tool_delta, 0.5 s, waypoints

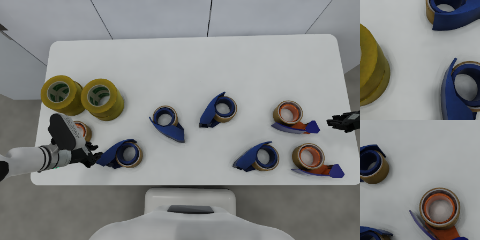R 426 670 162, -36 91 21, 83 21 51, 15. L -298 723 81, 23 95 18, 61 0 -79, 15. Camera 849, -4 97 24, 100 4 0

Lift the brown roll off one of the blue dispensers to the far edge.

R500500500500500500499 L518501550500501501499
